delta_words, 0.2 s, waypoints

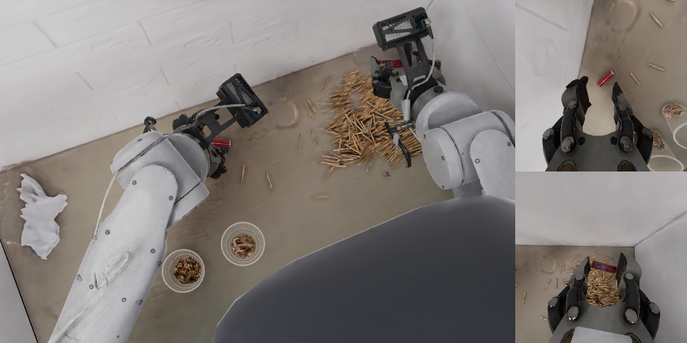R 199 934 327, -27 65 71, 94 1 34, 48. L -70 959 207, 18 90 40, 62 21 -75, 38. Camera 1024, 0 99 16, 100 0 0

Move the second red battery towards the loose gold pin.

R right 0 close 6 L right 1 up 5 away 4 tipnear 3 cw 7 tipleft 5 close 1
